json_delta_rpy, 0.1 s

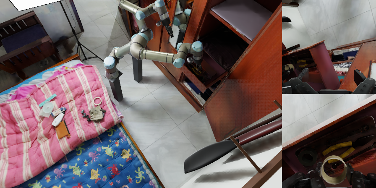R 737 226 545, 20 23 -95, -75 66 0, 49. L 366 286 639, 58 -4 -82, -67 55 -50, 88. Camera 976 -817 1888, -30 33 -89, 75 66 -1

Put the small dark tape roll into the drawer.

{"right": {"position": {"x": 1.4, "y": 1.4, "z": -13.8}, "grip": 0.10}}
